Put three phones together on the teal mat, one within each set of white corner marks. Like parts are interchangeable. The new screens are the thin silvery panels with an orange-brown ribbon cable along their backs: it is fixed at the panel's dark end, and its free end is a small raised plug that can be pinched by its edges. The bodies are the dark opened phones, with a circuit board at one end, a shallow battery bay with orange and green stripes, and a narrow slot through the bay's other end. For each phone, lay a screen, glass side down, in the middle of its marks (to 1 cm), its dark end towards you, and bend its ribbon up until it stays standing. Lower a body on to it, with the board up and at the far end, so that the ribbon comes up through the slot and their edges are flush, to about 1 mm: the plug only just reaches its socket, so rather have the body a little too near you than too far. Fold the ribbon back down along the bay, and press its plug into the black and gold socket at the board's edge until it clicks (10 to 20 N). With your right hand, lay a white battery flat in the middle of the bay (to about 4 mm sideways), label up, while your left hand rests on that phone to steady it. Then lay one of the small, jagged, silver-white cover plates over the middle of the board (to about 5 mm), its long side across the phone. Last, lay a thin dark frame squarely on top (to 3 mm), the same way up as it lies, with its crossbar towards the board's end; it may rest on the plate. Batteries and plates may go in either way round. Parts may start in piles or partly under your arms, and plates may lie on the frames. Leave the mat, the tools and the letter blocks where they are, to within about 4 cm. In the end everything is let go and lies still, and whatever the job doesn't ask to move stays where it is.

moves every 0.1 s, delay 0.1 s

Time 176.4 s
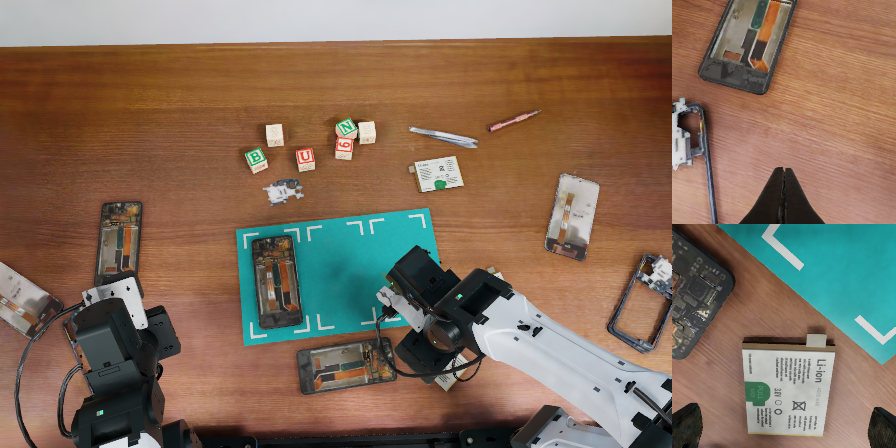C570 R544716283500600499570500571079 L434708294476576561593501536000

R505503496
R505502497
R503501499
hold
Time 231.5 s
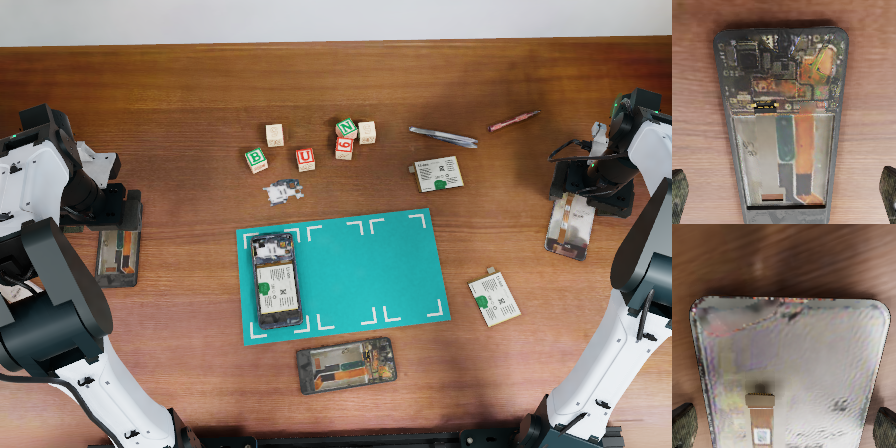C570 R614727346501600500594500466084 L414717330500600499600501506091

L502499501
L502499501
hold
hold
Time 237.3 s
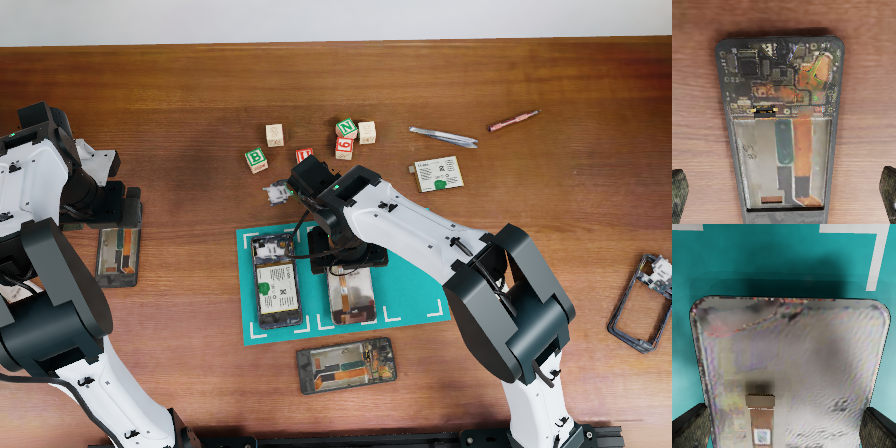C570 R512722317502600497599499511071 L414717331500600500600500506091

R490491508504500502490
R490490508504500502490
R490490508504500502490
R492491506504500501490
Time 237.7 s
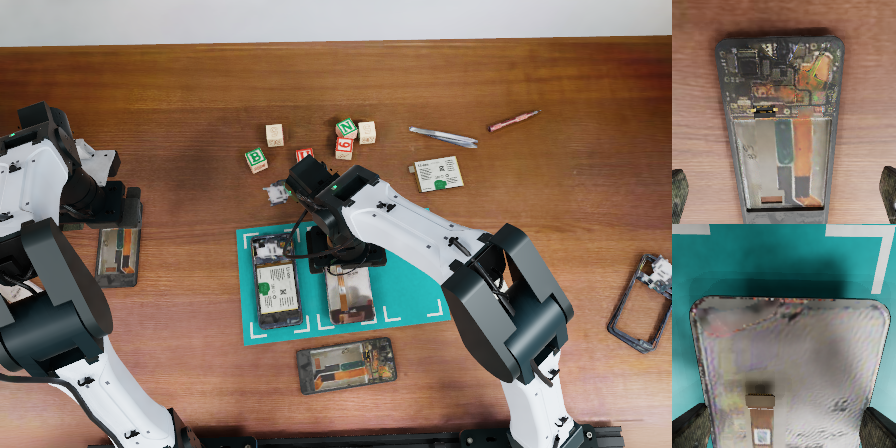C570 R511722317501600497599499511071 L414717331500600500600500506091

R496495503
R499497502
R500498502
R500498501
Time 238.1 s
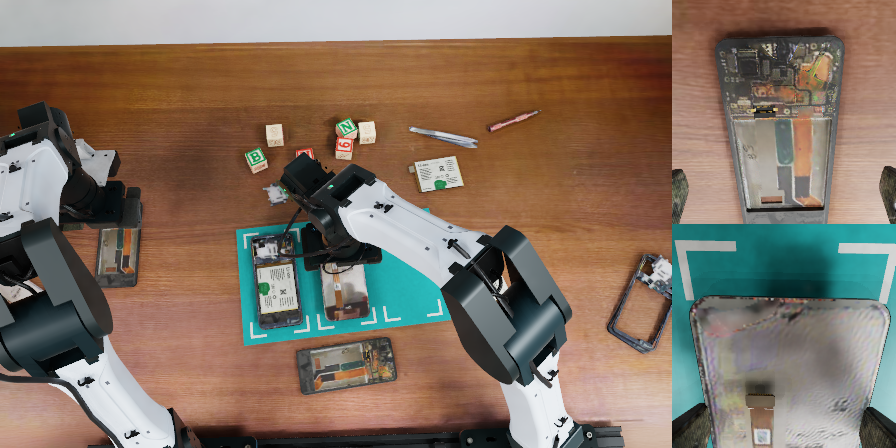C570 R509721319501600500599499511071 L414717331500600500600500506091

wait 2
R500504501
R500508502
R501511503
R503514501
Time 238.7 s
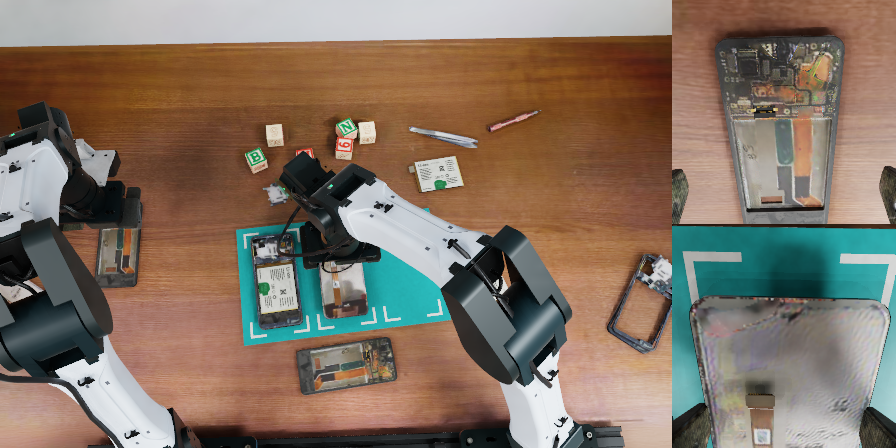C570 R508721320500600502599500511071 L414717331500600500600500506091

R504516500
R505514498
R506515498
R507516497
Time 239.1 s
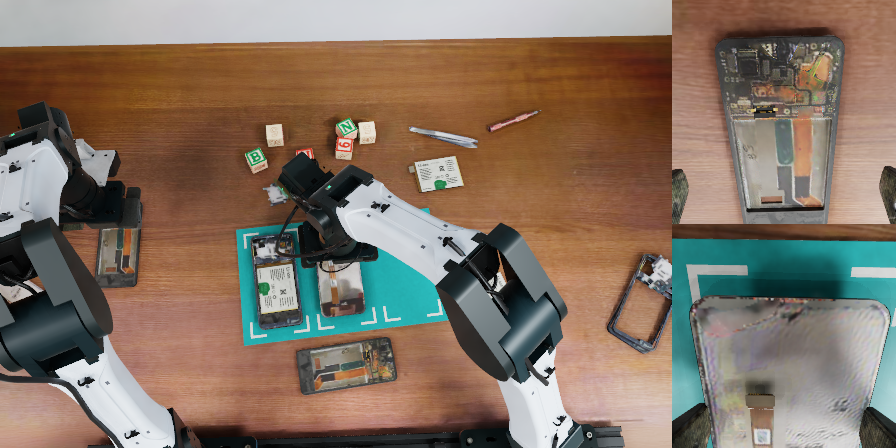C570 R508723321499600503599501511071 L414717331500600500600500506091

R507516497
R509515495497500498490
R510514494497500497490
R510513493497500497490
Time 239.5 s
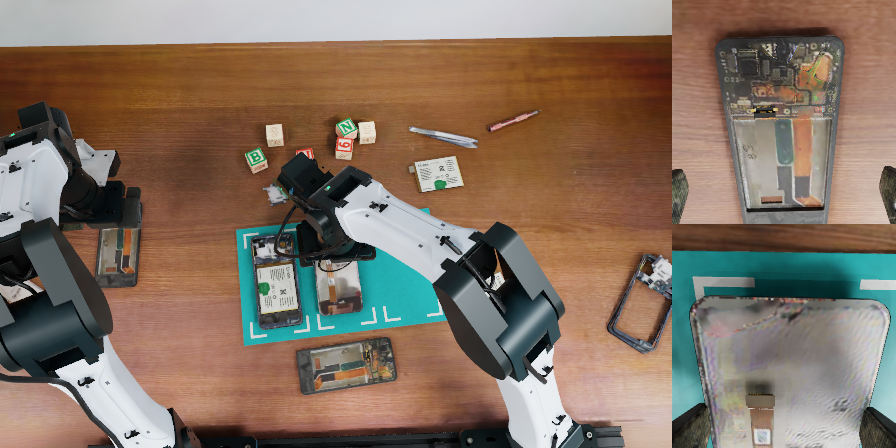C570 R507724322498600504599502511071 L414717331500600500600500506091

R510512493497500497490
R510512493497500497490
R508510495498500498490
R505506498
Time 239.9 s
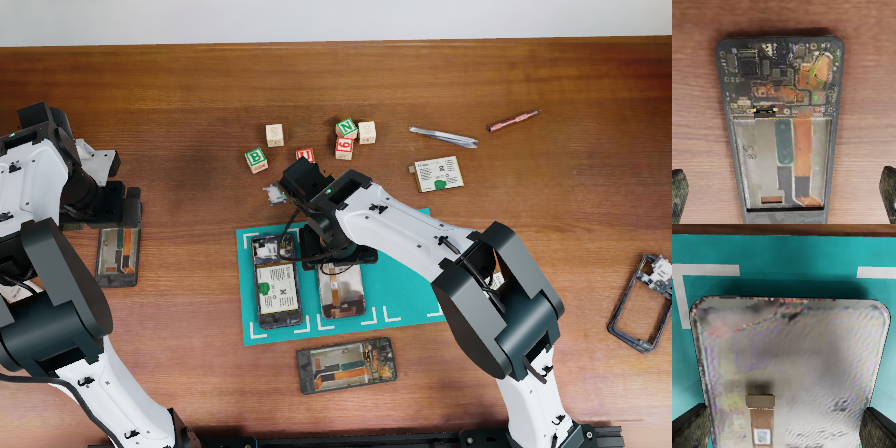C570 R508726320500600502599500511071 L414717331500600500600500506091

R502503499
hold
hold
hold
R501500500499500500519
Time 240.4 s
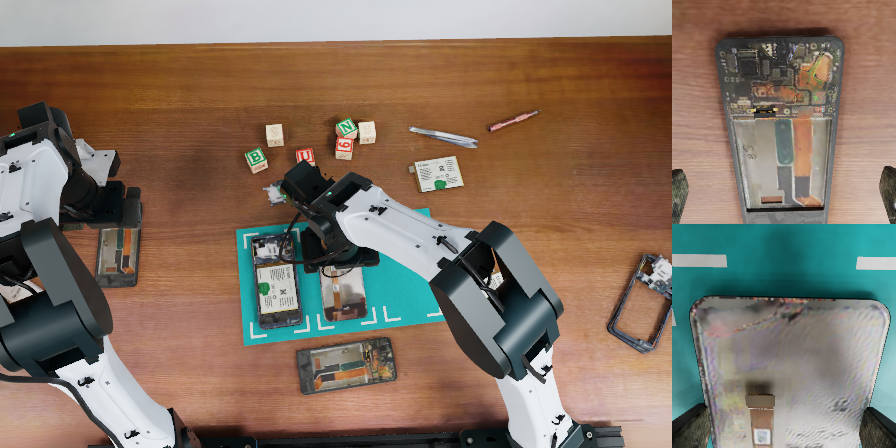C570 R509727320500600501599500511071 L414717331500600500600500506091

R501500500499500500519
R496487506502500503513
R491473512505500505500
R493474509504500504500
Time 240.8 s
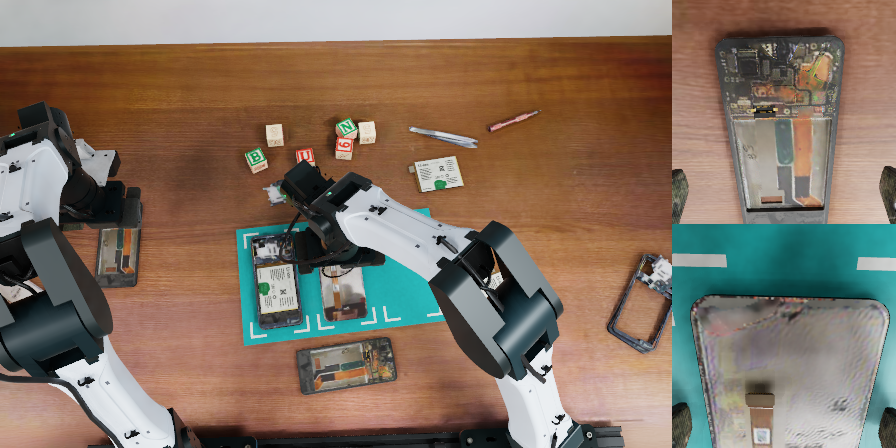C570 R509727320500600501599500512089 L414717331500600500600500506091

R494475507503500503500
R495482508501501502500
R494486511500501501500
R493491513500502501500
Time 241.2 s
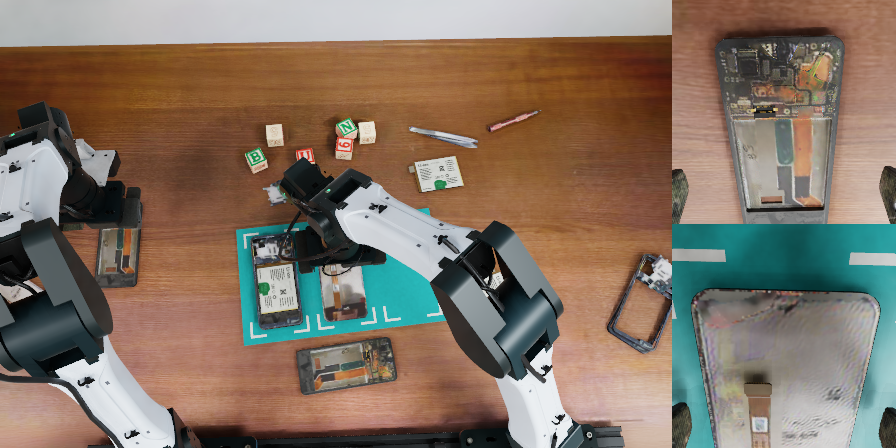C570 R509725319501600500599499512089 L414717331500600500600500506091

R494497510
R492495508499501501500
R487487509499500501500
R487485510
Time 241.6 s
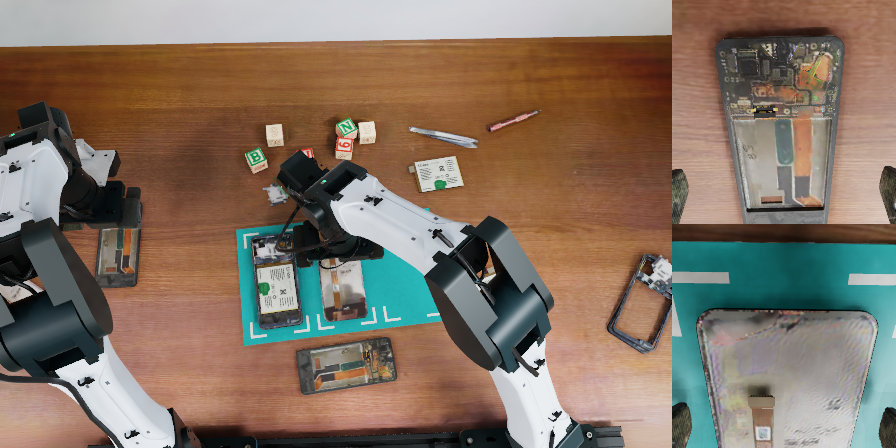C570 R508725321503600498599497511089 L414717331500600500600500506091

R489488508501500503500
R492492504
R493493503
R493493503
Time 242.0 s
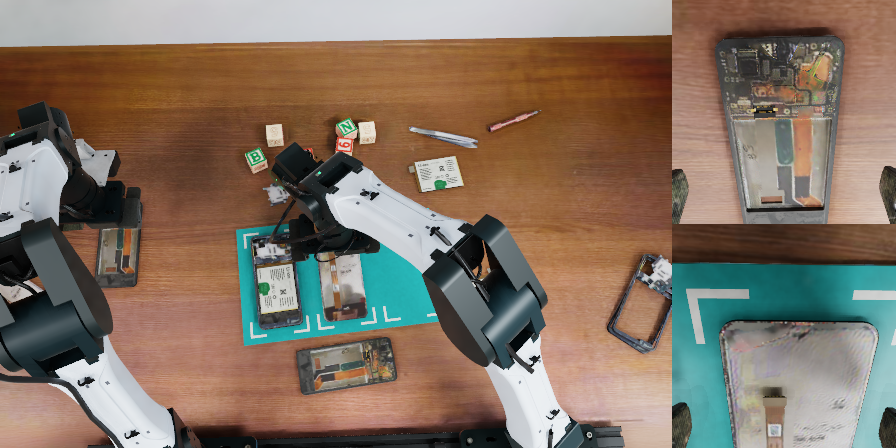C570 R507723323503600498599497511089 L414717331500600500600500506091

R493493503
R494494502
R496497500
R497498499
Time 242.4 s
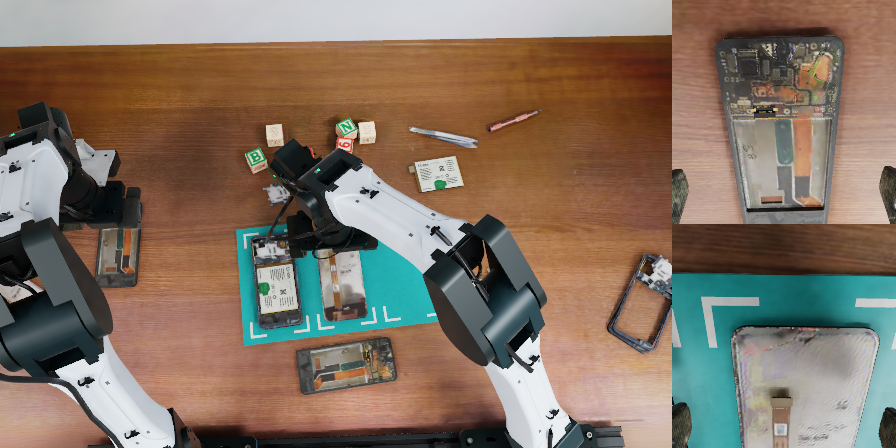C570 R506722324502600499599498511089 L414717331500600500600500506091

R498499499
hold
hold
hold
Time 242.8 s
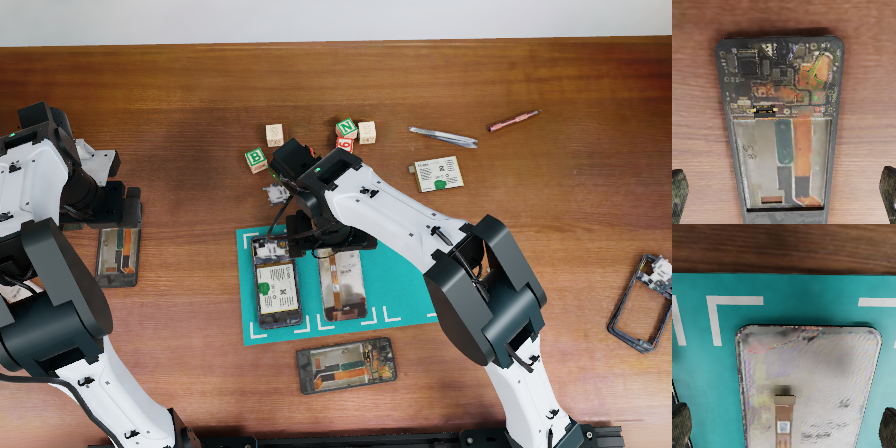C570 R506721324502600499599499511089 L414717331500600500600500506091

R502504496499500499480
R503508493498499498480
R505509491498499498490
R503510491498499498479
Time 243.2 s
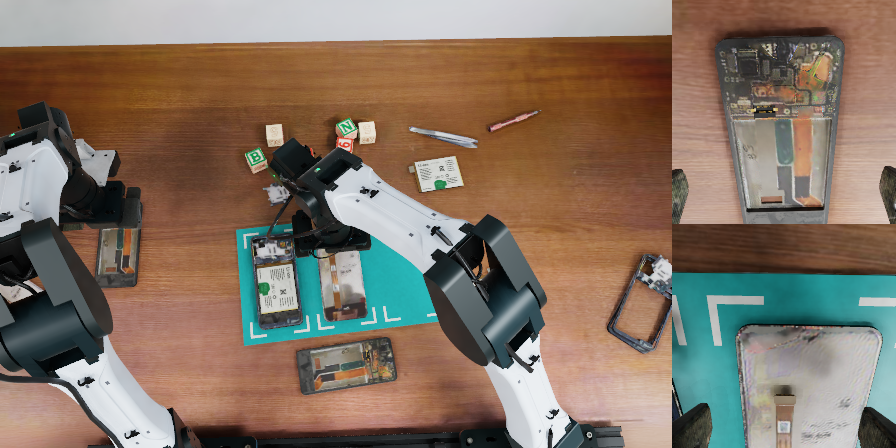C570 R506722324502600499599499511070 L414717331500600500600500506091

R502510491498499498479
R500508495500499499470
R500508497500500500479
R501511495500500500488
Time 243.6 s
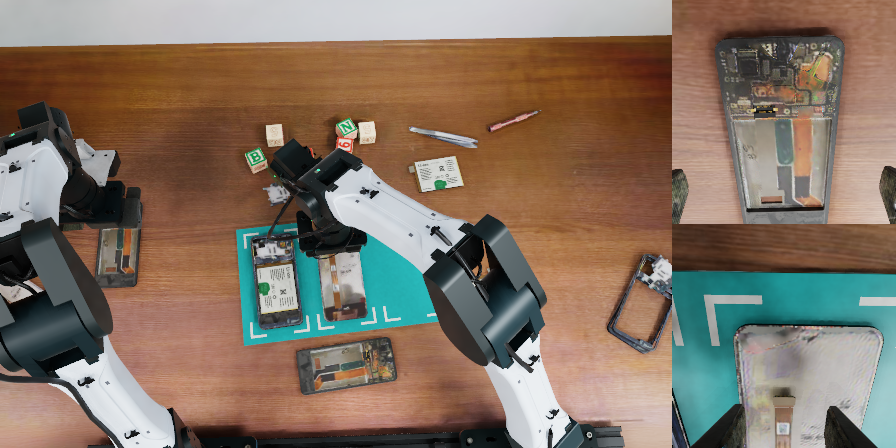C570 R505722324501600499599499511034 L414717331500600500600500506091

R502514493
R504514492
R503511493
R503510492498500498500
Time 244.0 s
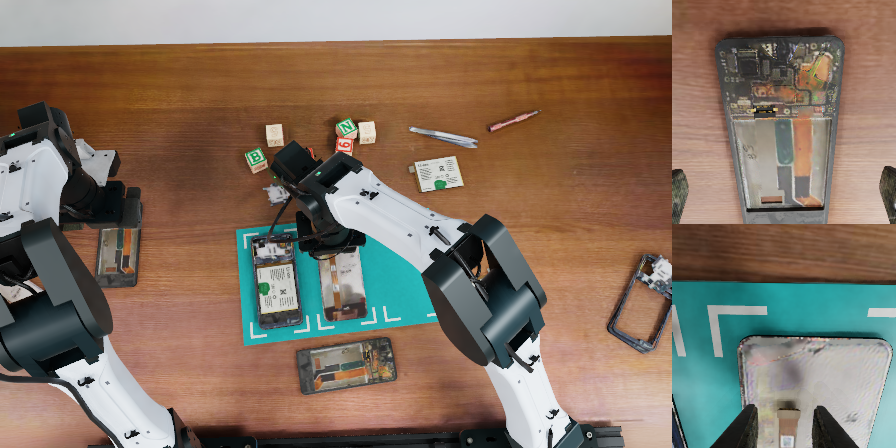C570 R505723324500600500599500511028 L414717331500600500600500506091

R503510492498500498500
R503509493498500498500
R503509493
R503509493
R503507493
R501504495
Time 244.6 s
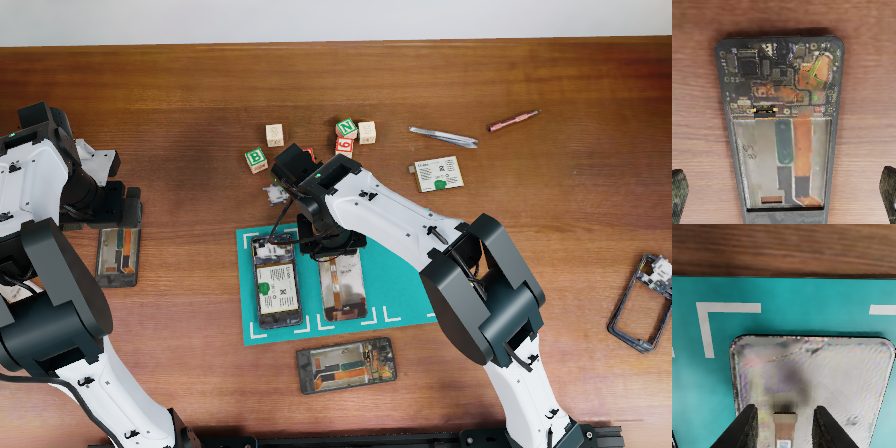C570 R506725323501600499599499511028 L414717331500600500600500506091

R500502498
hold
hold
hold
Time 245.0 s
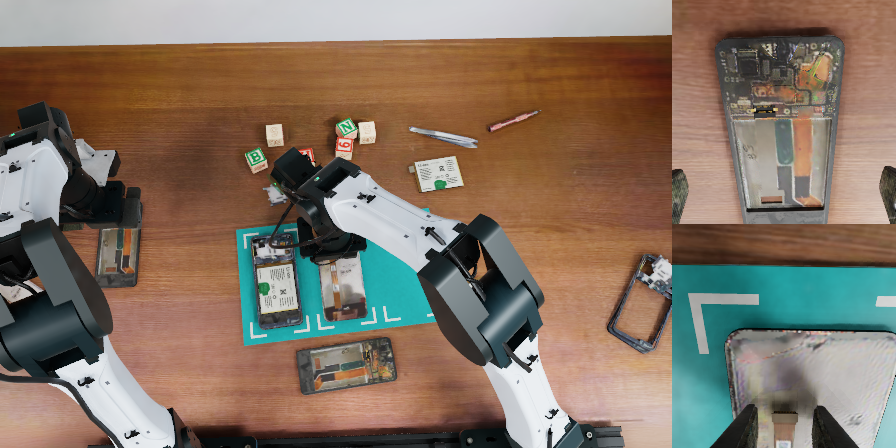C570 R506726323502600498599499511028 L414717331500600500600500506091

hold
R500500500500500500480
R500500500500500500480
R500500500500500500492
hold
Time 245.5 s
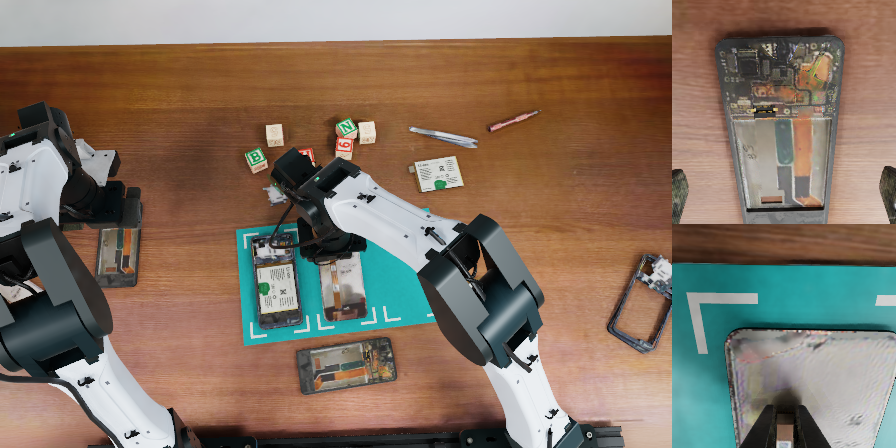C570 R506726322502600498599498511011 L414717331500600500600500506091

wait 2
R495486505503500502500
R490473510505500505500
R492472507504500504500
R493471504503500503500
R496468500503500503500
R496464498503500503500
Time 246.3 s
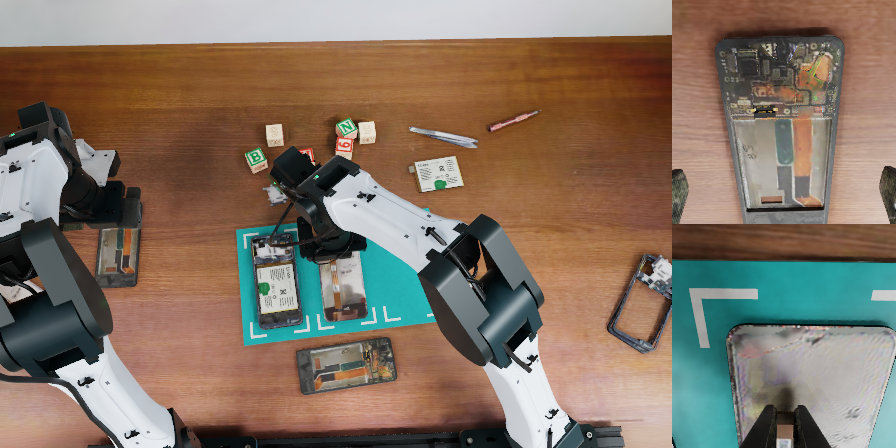C570 R506725322502600498599498511011 L414717331500600500600500506091

R498463493503500502500
R501464488502500502500
R499464490503500503500
R499466490503500503500
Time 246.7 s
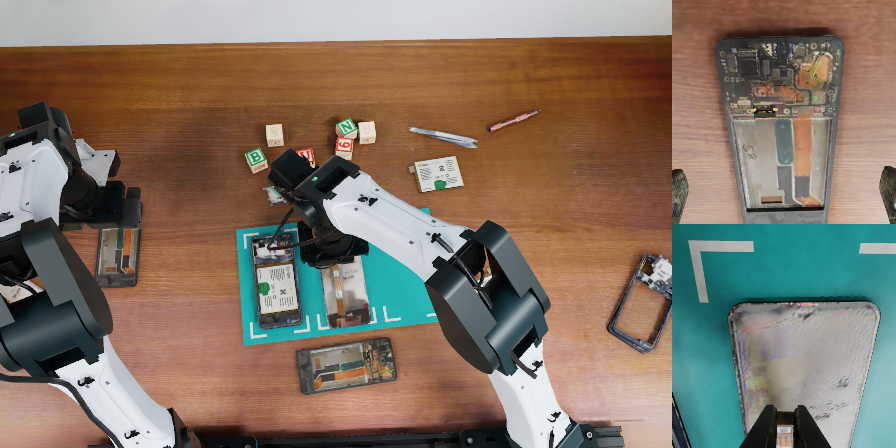C570 R507720318505600495599496511011 L414717331500600500600500506091

R498469492503500503500
R498471491504500503500
R499473490504500503500
R500473489503500503500
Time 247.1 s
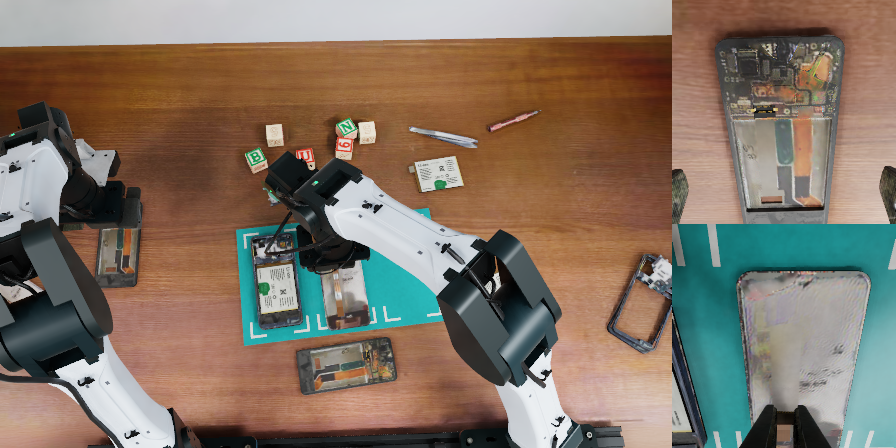C570 R507716315504600496599496512011 L414717331500600500600500506091

R500475490503500503500
R500477491503501503500
R500478492503501503500
R500479492503500503500
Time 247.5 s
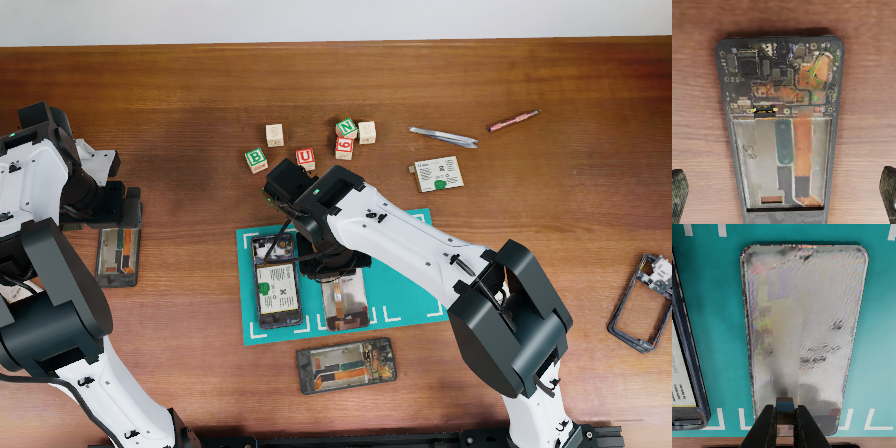C570 R507713311504600496599497512011 L414717331500600500600500506091

R500479492503500503500
R500479492503500503500
R500480494503500503500
R500481497503500503500
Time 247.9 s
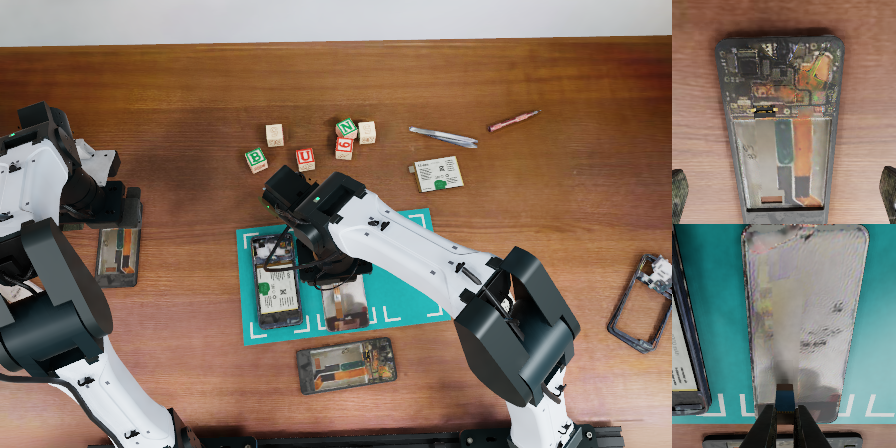C570 R507712309504600497599497512011 L414717331500600500600500506091

R500482499502500503500
R500483500502500503500
R500483500502500503500
R500483500503500503500
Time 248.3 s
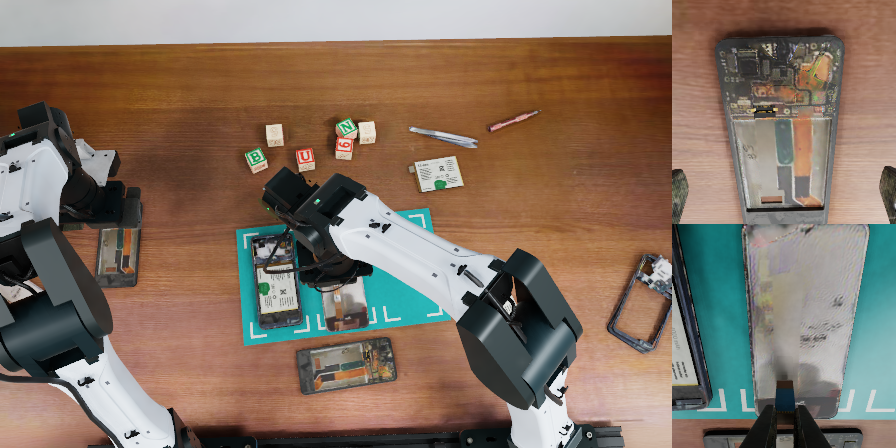C570 R507711308504600496599497512011 L414717331500600500600500506091

R499485501503500503500
R500490501
R500497500
hold
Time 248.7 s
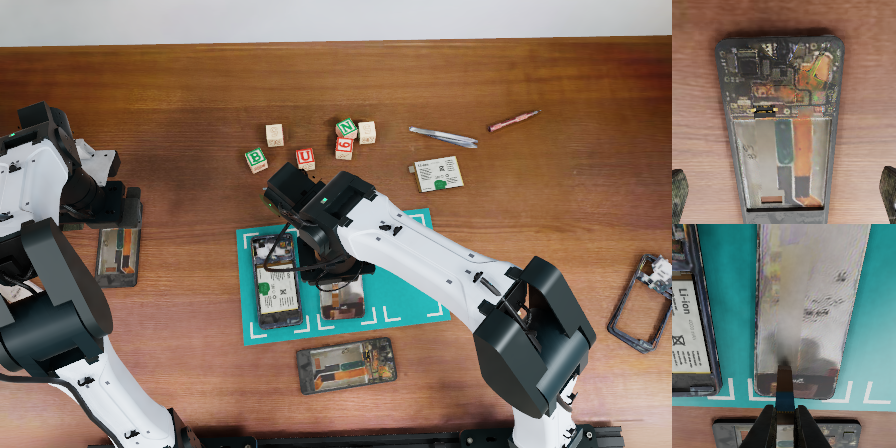C570 R507707308501600499599500512011 L414717331500600500600500506091

hold
hold
hold
hold
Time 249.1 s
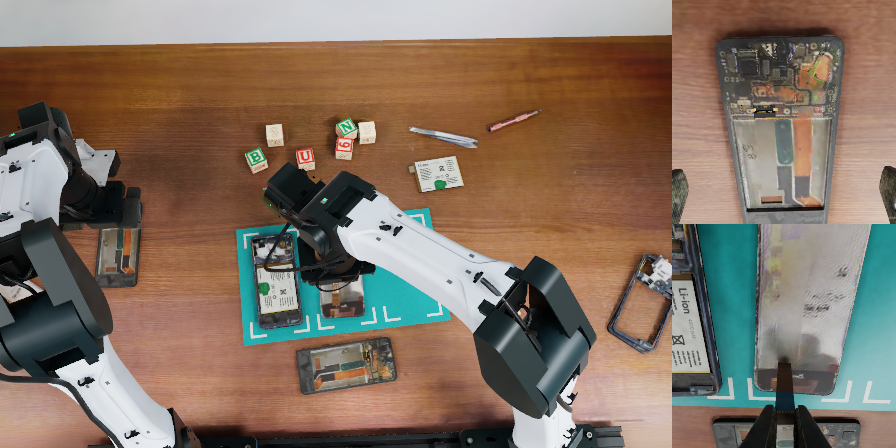C570 R507707308501600499599500512011 L414717331500600500600500506091

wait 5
R501501497
R501500494
R501500492
R501499492
R501499492
R501499493
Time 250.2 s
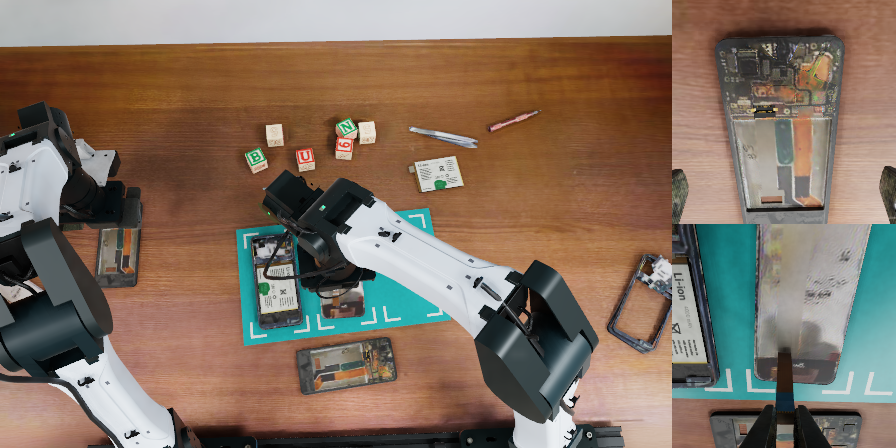C570 R507707306502600498599499512011 L414717331500600500600500506091

R501498494
R501498495
R501498495
R500498495
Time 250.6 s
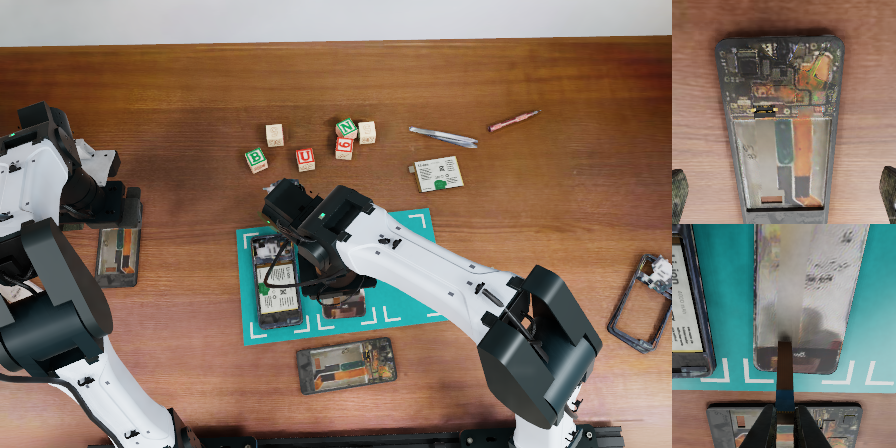C570 R508707303503600497599498512011 L414717331500600500600500506091

R499498497
R499498500
R499498502502500502521
R499498502501500502521
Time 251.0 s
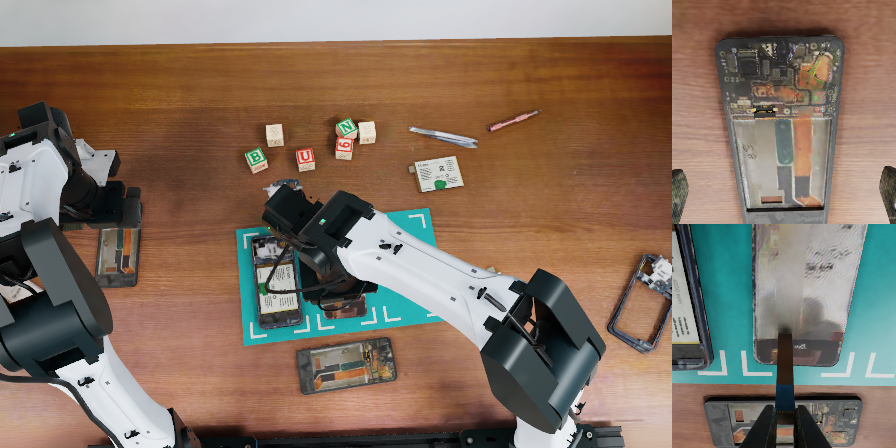C570 R508707301503600497599497512015 L414717331500600500600500506091

R499497502501500502512
R498497502
R498498502
R499499502
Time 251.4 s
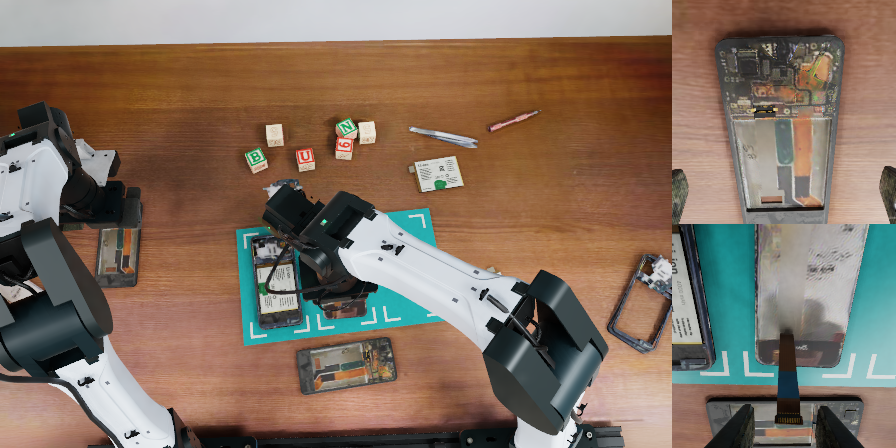C570 R508707302502600498599498512031 L414717331500600500600500506091

R499494499
R498489497501500501500
R499488495
R499489494
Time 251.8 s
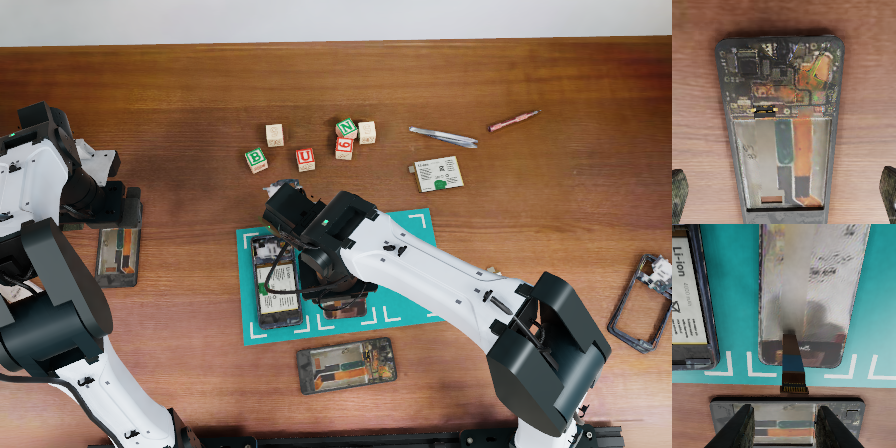C570 R507706302500600499599500512031 L414717331500600500600500506091

R501492492499500499500
R503496492
R501498494
R499498497
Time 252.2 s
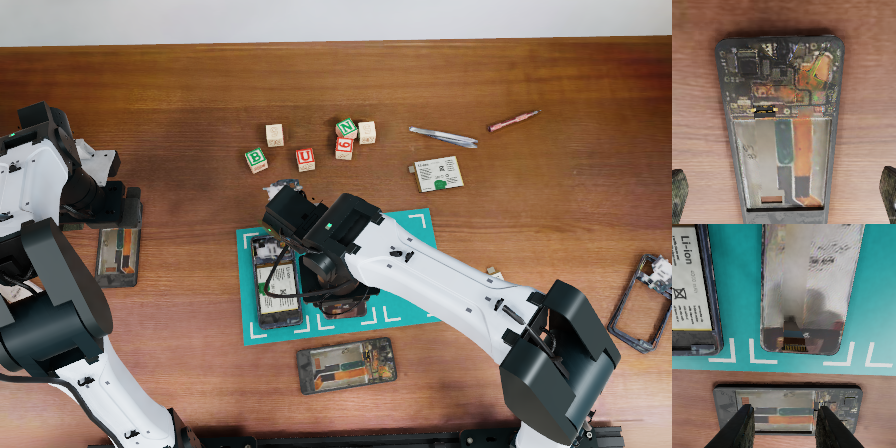C570 R508703300500600499599500512031 L414717331500600500600500506091

R500498497
R500498498
R500498498
R500499498
R499499499
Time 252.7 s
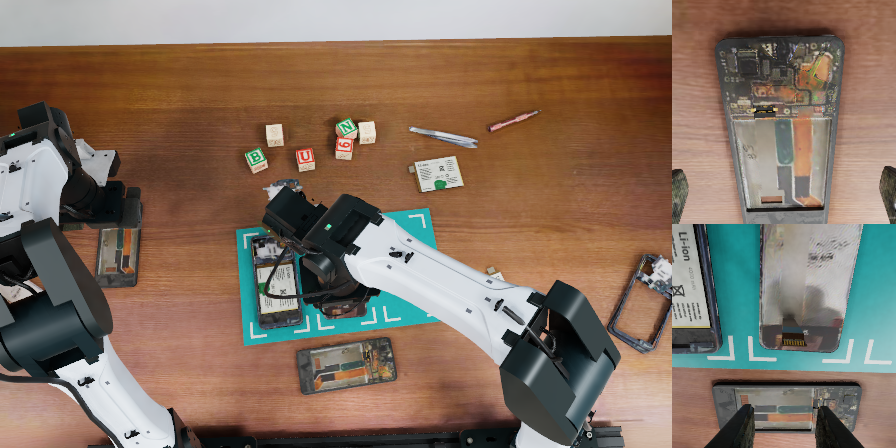C570 R508703300501600499599499512031 L414717331500600500600500506091

hold
hold
R498499500
R498499501
R499499501
R499499501
R499499501
R499499501
R499499501
R499499501
R499499501
R499499501
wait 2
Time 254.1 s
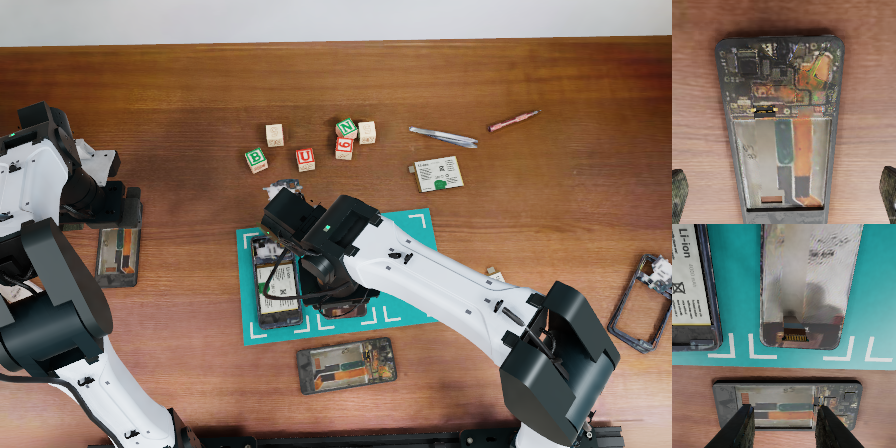C570 R508703299501600498599499512031 L414717331500600500600500506091

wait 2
R505494503 L501514496499499500500
R510488506500501500500 L503529492498499499500
R510488506 L504529490496499499500
R521493506501499500500 L503525493496499499500
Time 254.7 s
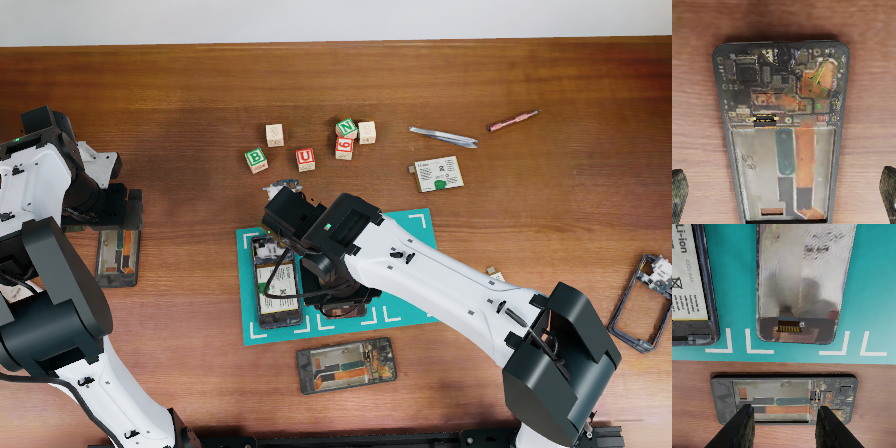C570 R509701299502600498599499512031 L415720331500600501600500506091

R534499504500497499500 L500519500499499500500
R546505501498495497500 L498517503501498500500
R551508501498494497500 L500517499
R550508503499492497500 L502517496
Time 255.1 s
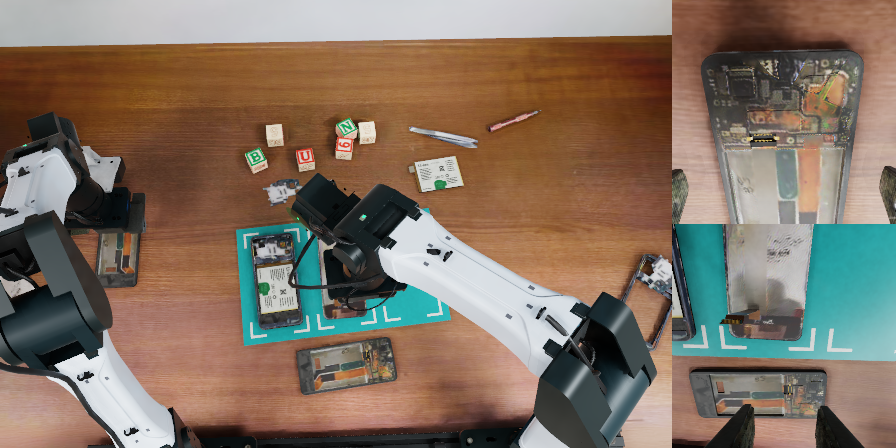C570 R518698300501600499599499512031 L414724332499600502600501506091

R544507504499492498500 L503516494497499499500
R543509505500491499509 L502514494
R546513505500491498509 L502512495
R544514503499491498500 L502510495
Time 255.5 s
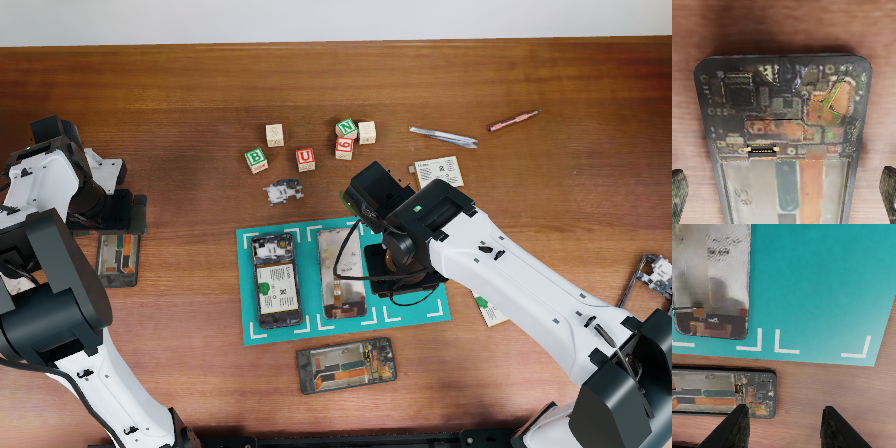C570 R531698303500600500599500517037 L414725332499600502600500506091

R544517503499491498513 L502510495
R545519503499491498513 L502510495
R544520501498491497506 L502510495
R544520500498490497513 L502508496
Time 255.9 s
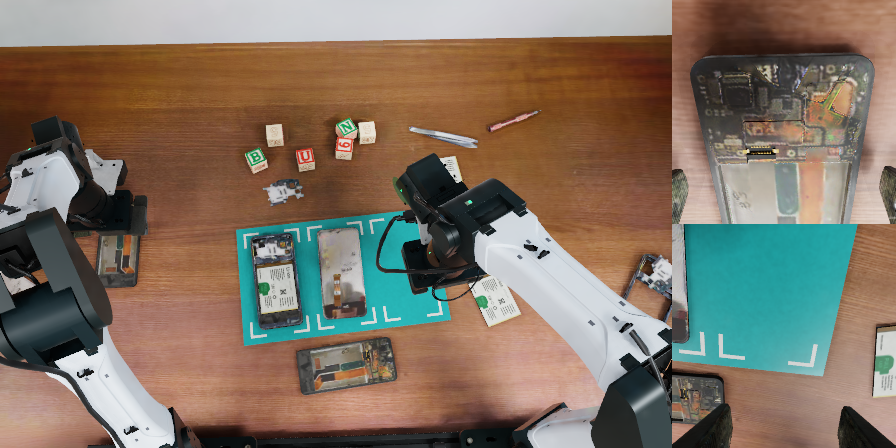C570 R544701306499600501598501521051 L414726332500600501600500506091

R544521500498490498513 L501504498
R544520499498491498506
R542520499498490498510
R537520498498490498510
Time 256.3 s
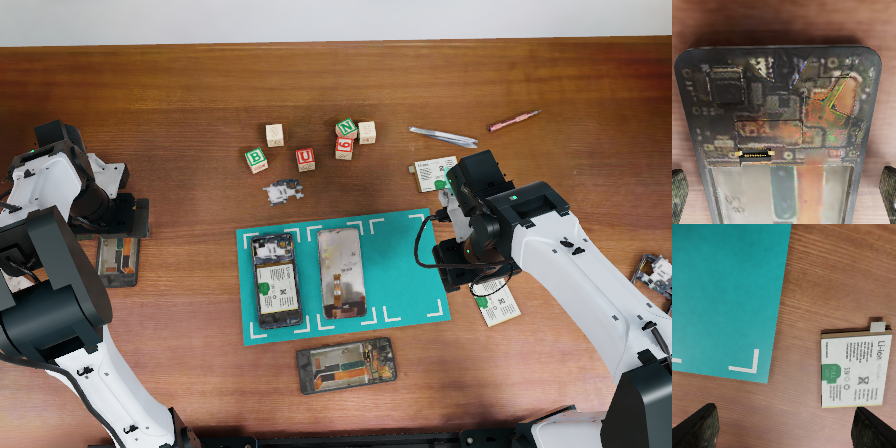C570 R557705308499600502597500526066 L415728331500600500600500507091

R533519497498491498505
R528517495497492498500
R519514493497494499500
R514517492497495499507
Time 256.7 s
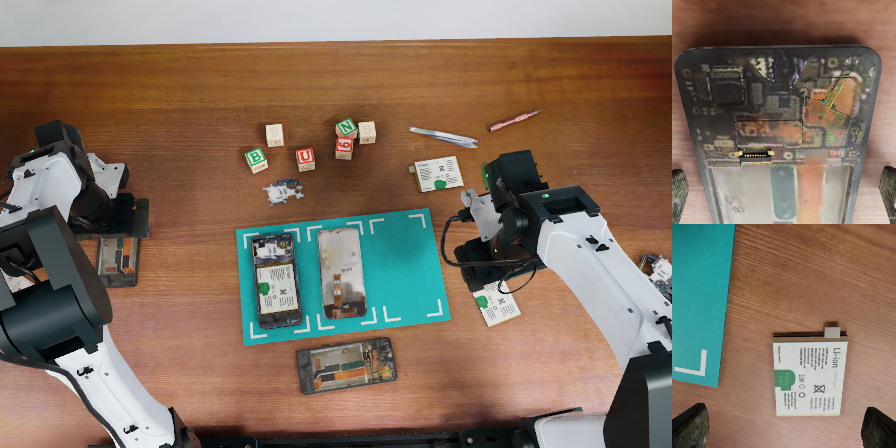C570 R566708310500600503595499531073 L415728331500600500600500507091

R511520492497496499507
R511520491496497499500
R510520491495498499500
R510520490495499499500
